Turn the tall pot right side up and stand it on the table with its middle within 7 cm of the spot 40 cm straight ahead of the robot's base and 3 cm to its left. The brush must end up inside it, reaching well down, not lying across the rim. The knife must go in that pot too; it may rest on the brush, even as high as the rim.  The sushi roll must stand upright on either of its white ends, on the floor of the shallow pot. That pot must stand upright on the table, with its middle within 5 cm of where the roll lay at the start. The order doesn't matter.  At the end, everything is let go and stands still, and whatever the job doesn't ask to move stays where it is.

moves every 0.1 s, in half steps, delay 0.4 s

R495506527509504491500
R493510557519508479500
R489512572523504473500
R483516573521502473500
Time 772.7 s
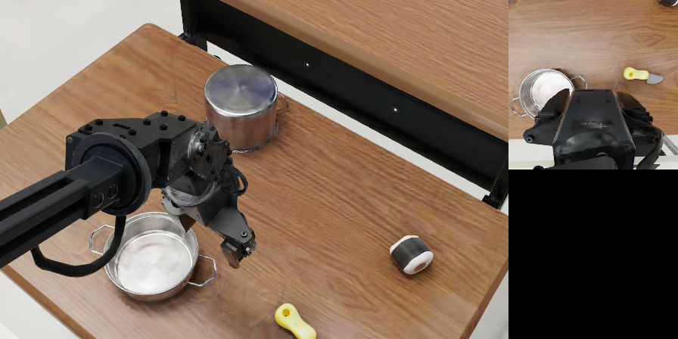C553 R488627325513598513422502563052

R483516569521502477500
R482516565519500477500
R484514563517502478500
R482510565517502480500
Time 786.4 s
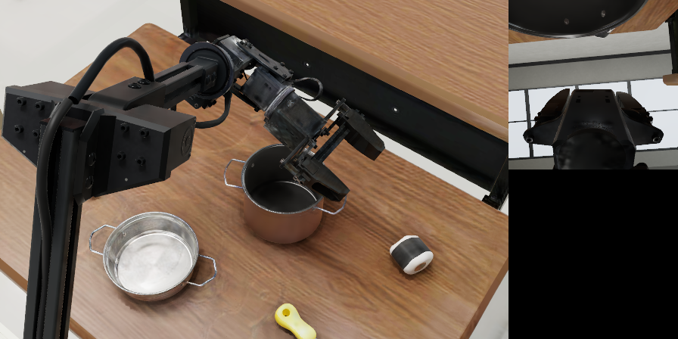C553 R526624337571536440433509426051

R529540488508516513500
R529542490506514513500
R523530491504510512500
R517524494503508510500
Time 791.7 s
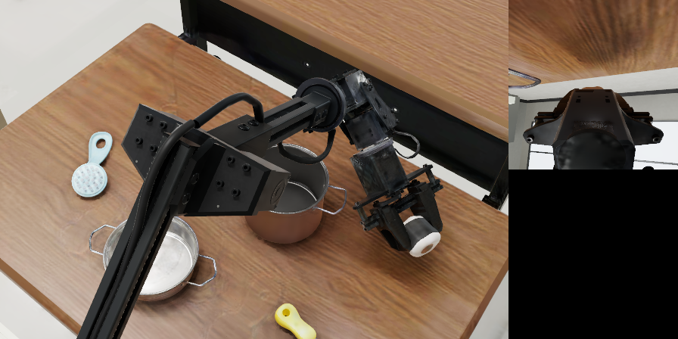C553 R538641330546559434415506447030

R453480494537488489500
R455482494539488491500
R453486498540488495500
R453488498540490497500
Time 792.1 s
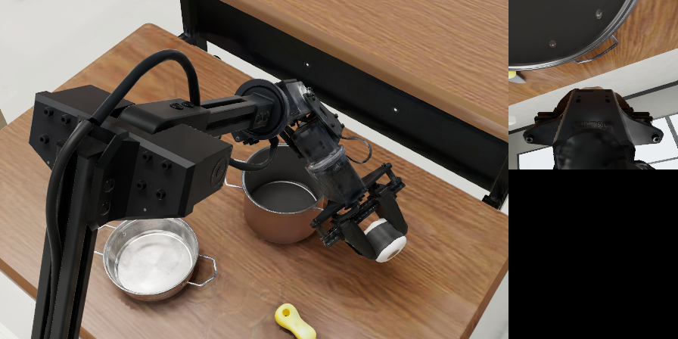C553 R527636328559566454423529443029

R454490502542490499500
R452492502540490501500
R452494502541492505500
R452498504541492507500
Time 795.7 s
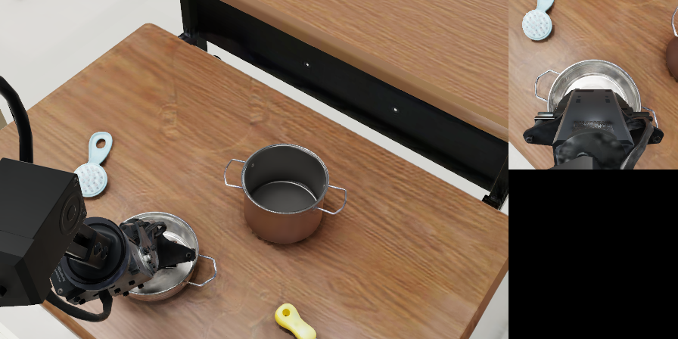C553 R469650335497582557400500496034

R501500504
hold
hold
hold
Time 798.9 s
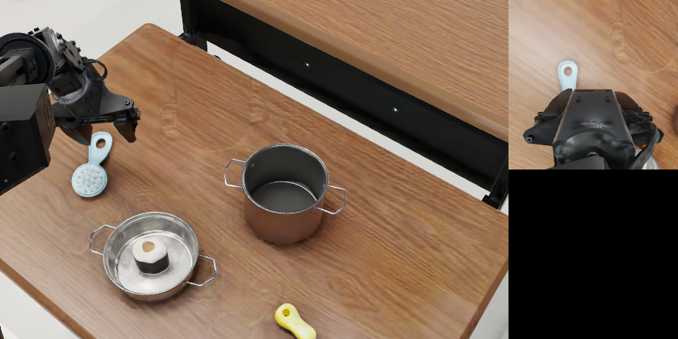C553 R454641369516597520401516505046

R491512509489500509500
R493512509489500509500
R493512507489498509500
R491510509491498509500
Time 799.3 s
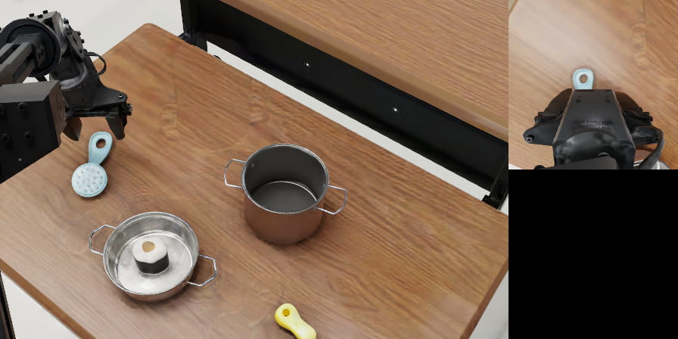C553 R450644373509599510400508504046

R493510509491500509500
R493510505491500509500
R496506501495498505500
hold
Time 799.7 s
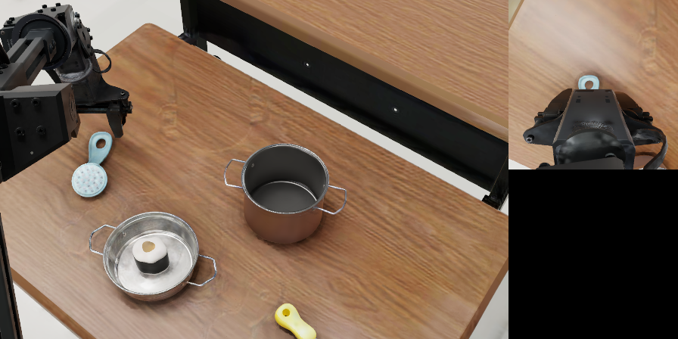C553 R449646376503600505400503504046

hold
R496500499
R496500499
hold
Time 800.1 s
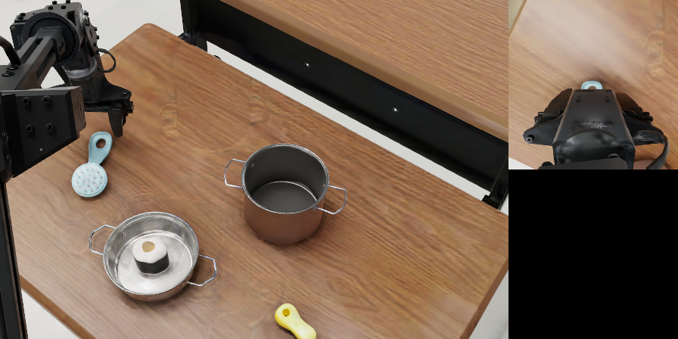C553 R449647377500600502400500505046

hold
hold
hold
R497520496
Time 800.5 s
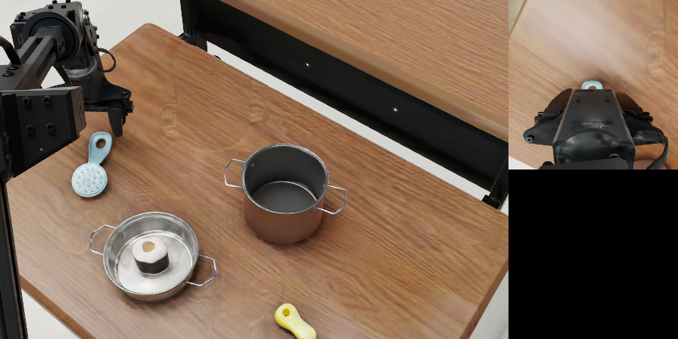C553 R448647377500600501400500504046

R495542495496500501500
R496548497
R498546498500500500500
R498526498502500500460
R498508500502500500460
R498504498502500500468
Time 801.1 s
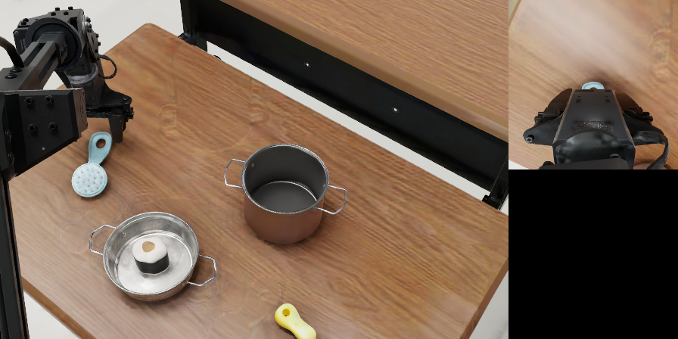C553 R448653376499600498400500504046

R498504498502500500472
R498504498500500500472
R498504498500500500472
R498502498
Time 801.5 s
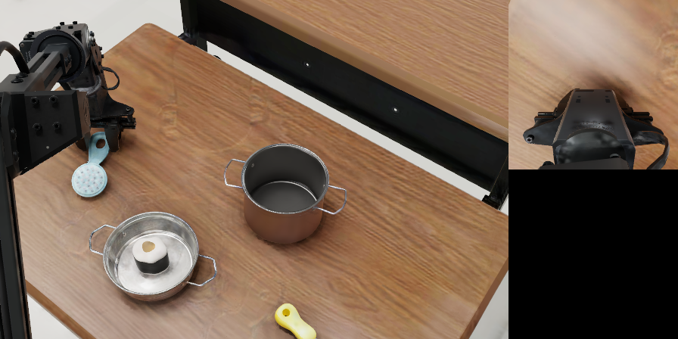C553 R448655377499600500400499504029

R498498498
R500472500
R500448500
R500434500
R499424504
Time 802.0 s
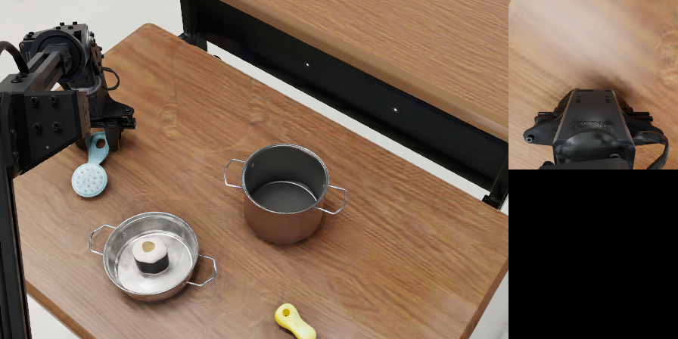C553 R448655377499600501400499504029

R500452502
R501474504
R501486504
R500490502
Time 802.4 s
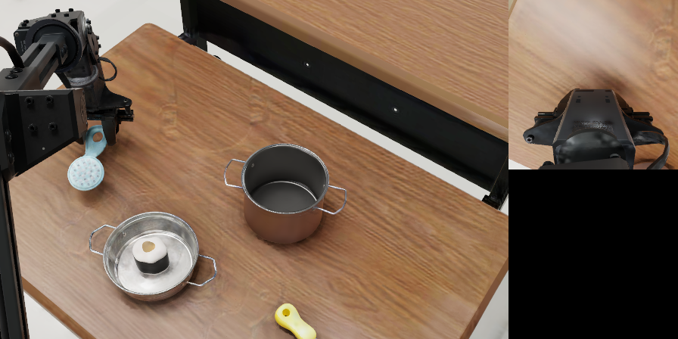C553 R448647375499600498400500504029

R500488502
R500488502
R500490502
R500494502
hold
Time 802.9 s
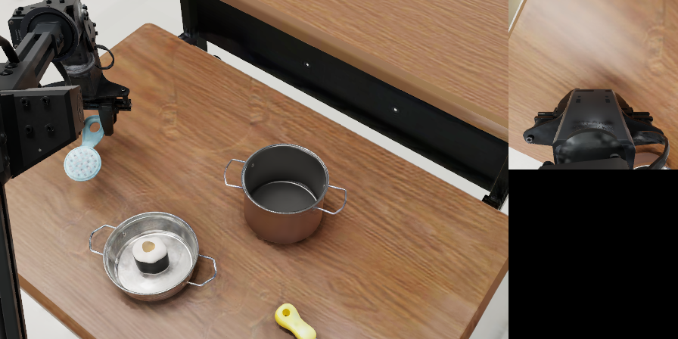C553 R448645375499600498400499504029

hold
hold
hold
R512480496511490505490
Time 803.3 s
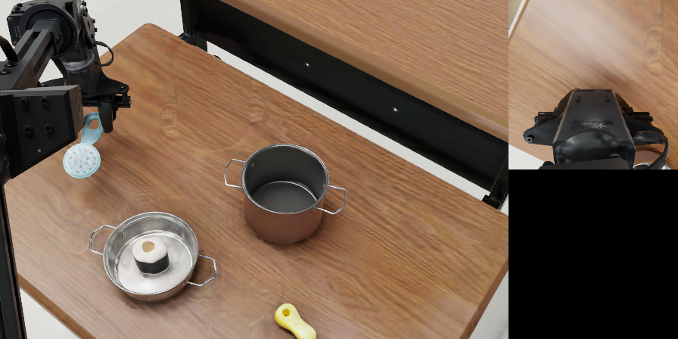C553 R448644376499600499400499504029

R523460491520480512490
R531442488526478515490
R541444487524480515490
R541444487524480515490
R541444487526480515490
R540446485526480515490
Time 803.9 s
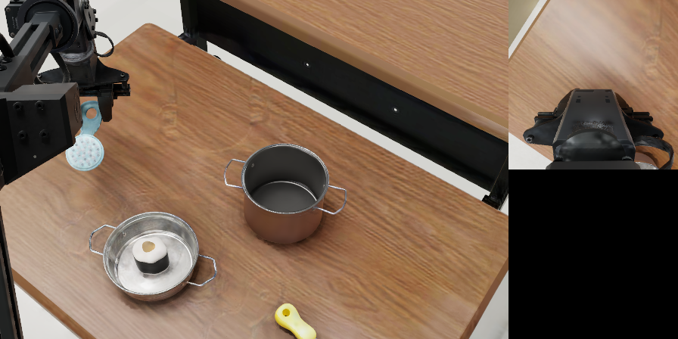C553 R450636375492599510401493491029

R542450484526480515490
R548458484526480515490
R552466481524480515490
R558478478524480513490
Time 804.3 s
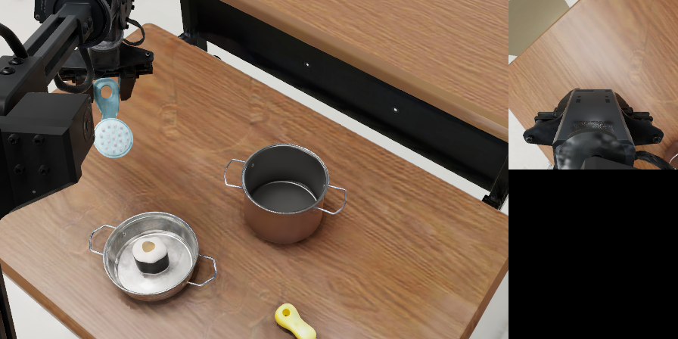C553 R457625373478595524405486471029

R561484476524480515490
R565496471520480516490
R567500471520482516490
R567504469520482516490
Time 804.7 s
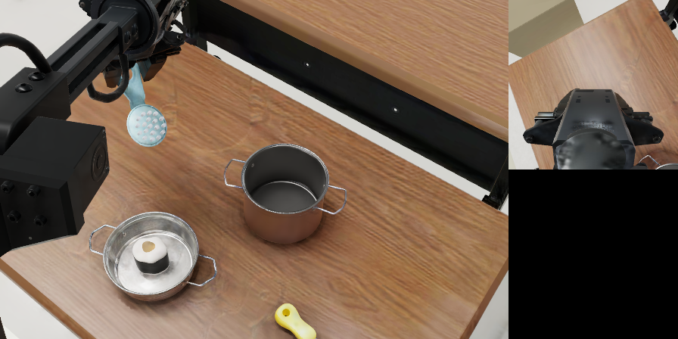C553 R465617370464586537414485451029

R569508469520480516490
R569512469520480517490
R569514471520482517490
R569512471520482517490
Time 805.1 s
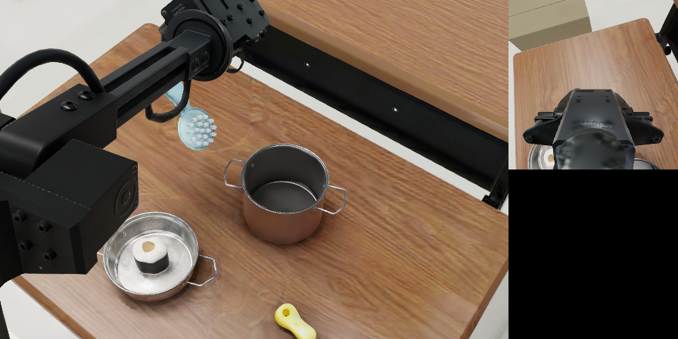C553 R476614365449575543426489433029

R569508473522480515490
R559514476520480516490
R550518481518482516490
R540542485511492509490
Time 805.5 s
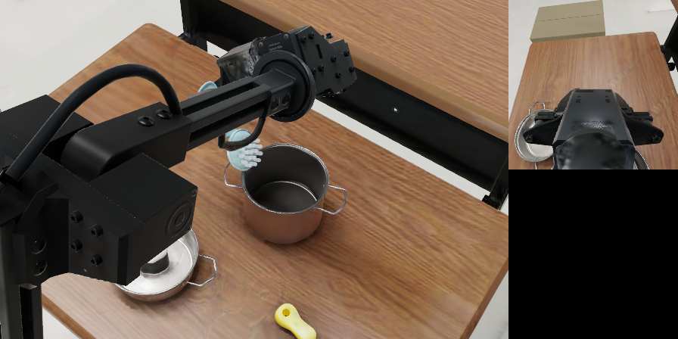C553 R487615358433561542441491420029

R533560488
R521548491
R513544494
R509546495
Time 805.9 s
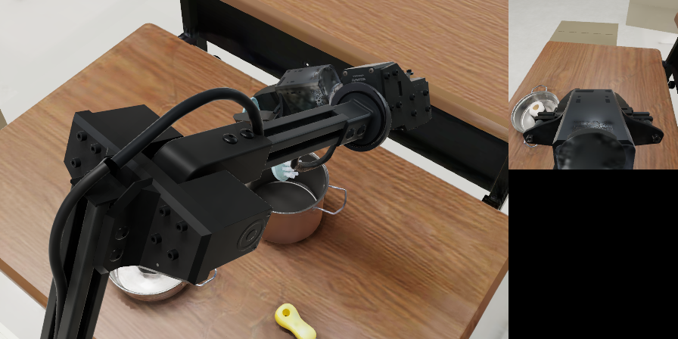C553 R497618354423550540453499412029

R507546495
R510538497
R508532497
R506526497
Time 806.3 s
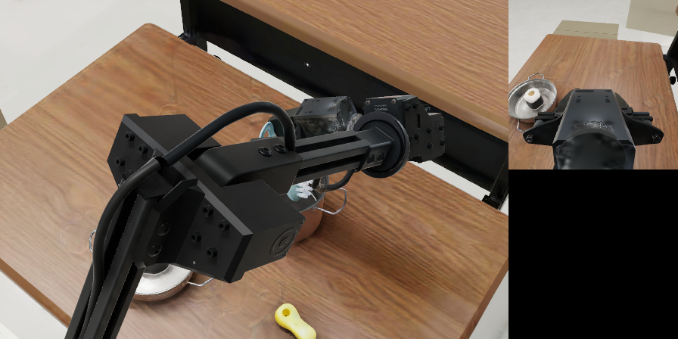C553 R499625353423549540453499412029

R505524495
R505524495
R505524495
R506524497
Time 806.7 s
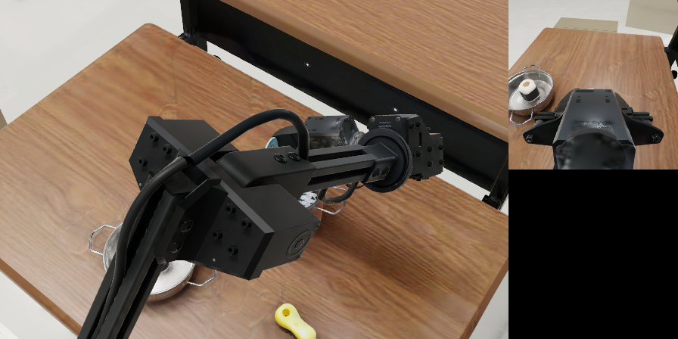C553 R500630353423549541453499412029

R504522497
R504516497498502500514
R503510496498502500509
R503510496498502498507
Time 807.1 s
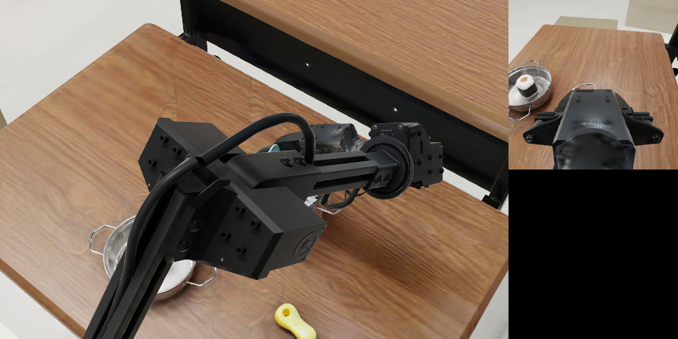C553 R501633353423548541453499412029

R502510498
R504508497
R502506498
R502504498
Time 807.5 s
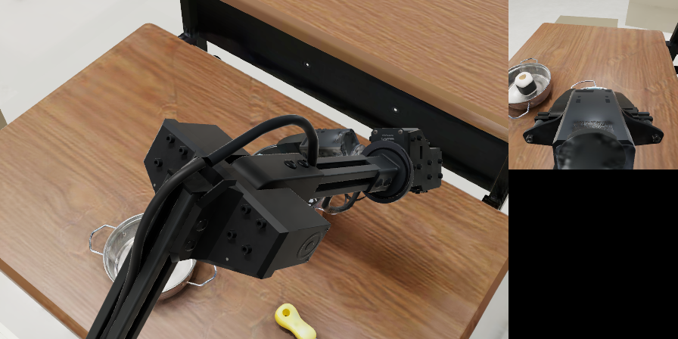C553 R501634353423548541453499412037

R500504500
hold
hold
hold
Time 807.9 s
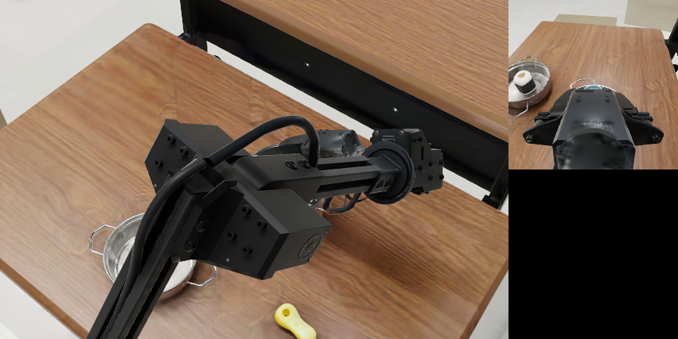C553 R502634353423549541452499412037

hold
R500476498
R498452498
R492454485499498496515
R484462472497496490515
R470480454492494483509
R460490443491494477500
R465492452493494481500
R466500454493494481500
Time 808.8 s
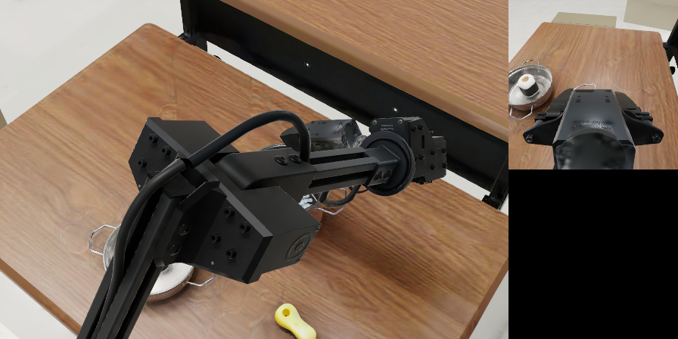C553 R500629350425553540453500412051

R463512448491492475500
R471506461494494483500
R476516473496496486500
R480532474494496483500
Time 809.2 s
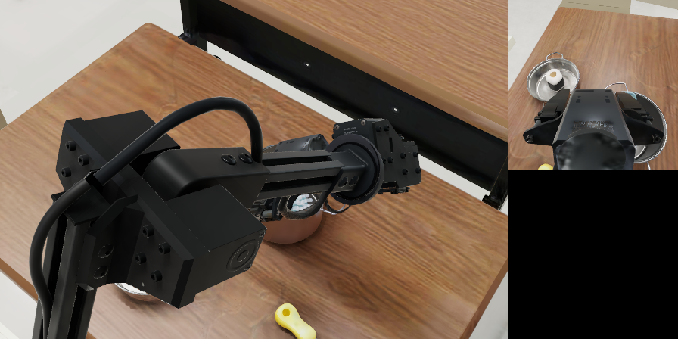C553 R494629340432566533456500410051

R476534473492492485500
R478524483494492489500
R482520486497494490500
R487516490499496492500
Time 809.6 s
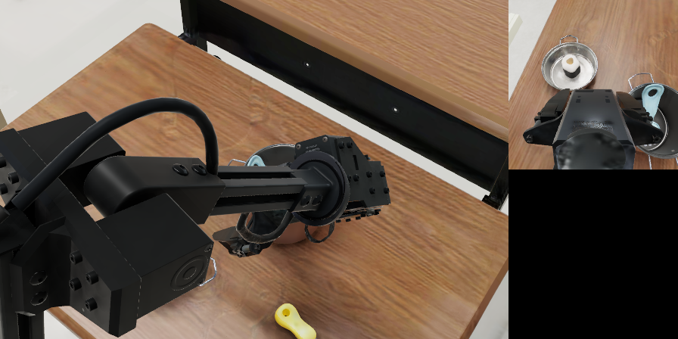C553 R491635332441576528457500410051

R489514491497496492500
R489510493497496494500
R489510495499496494500
R489510495
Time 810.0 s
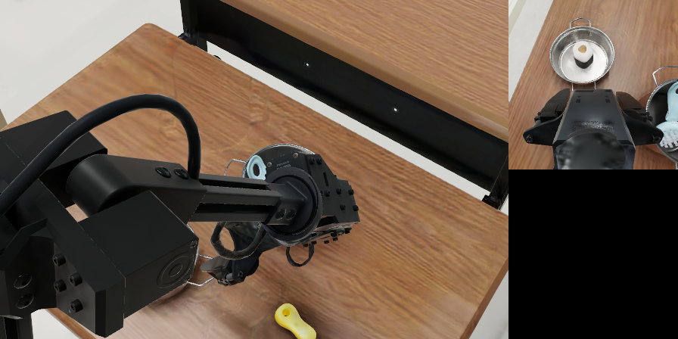C553 R488640328446581524459500409051

R489510493497498496500
R491506495497498496500
R494502499
R496498501
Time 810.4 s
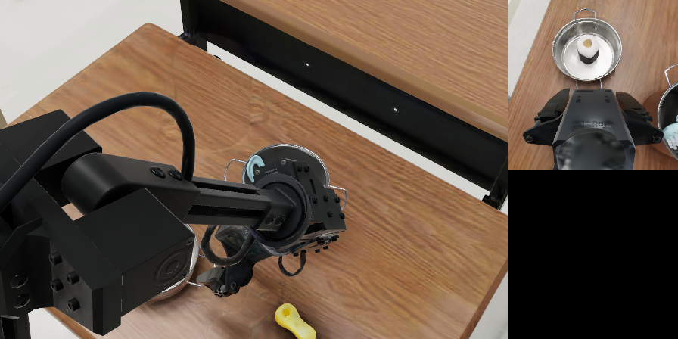C553 R487643327449583522461500408051

R494498503
R494498503
R496498501
hold
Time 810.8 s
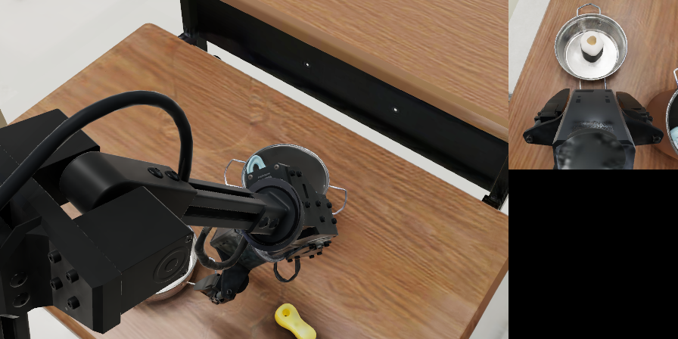C553 R487644326450584521461500408051

hold
hold
hold
R490516503
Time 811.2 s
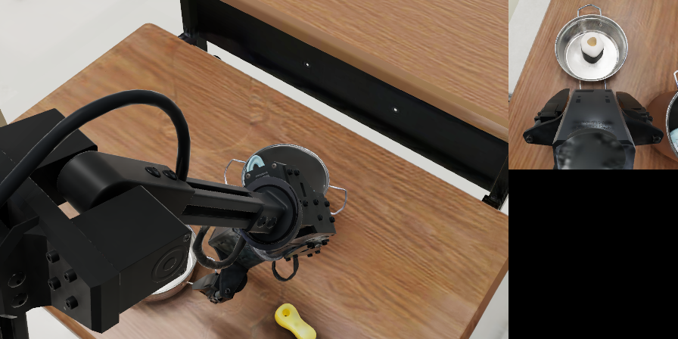C553 R486644326450584520462500408051

R483532506
R477538507
R477536507500500502500
R484522502
R492510501500500502460
R498504502500500500460
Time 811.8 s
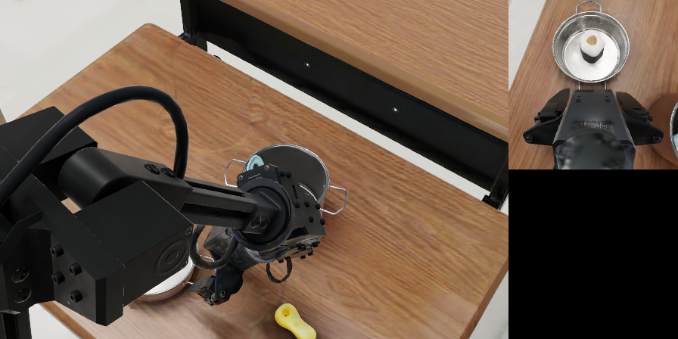C553 R484648327452585521462501408051

R498502500500500502462
R498502500500500502465
R498502500500500502465
R498502500500500502465
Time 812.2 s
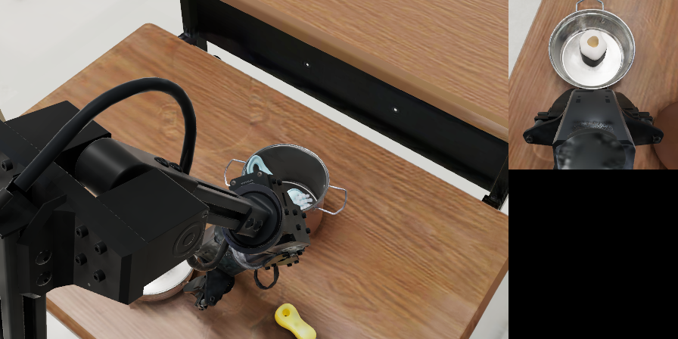C553 R483650328452585521462501407036

R498488500
R498474500
R500466500
R500460500
